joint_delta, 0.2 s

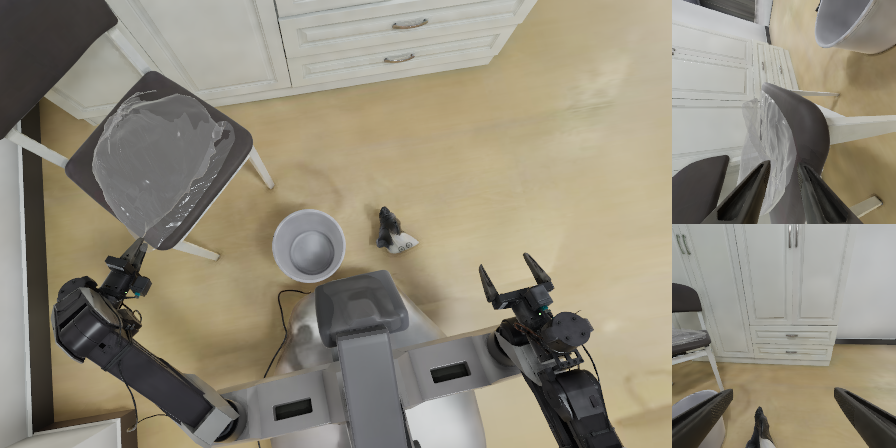R joints -1 4 -1 -2 1 0, 148 -330 598, 93 1 -37, 1 -100 -1, 94. L joints 39 126 -38 -82 -65 105, 406 461 469, 81 -46 -36, -32 17 -93, 27. Camera 181 26 1388, 17 -4 -98, -24 -97 0

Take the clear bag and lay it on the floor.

R515691500322485401500 L486443508487468447473
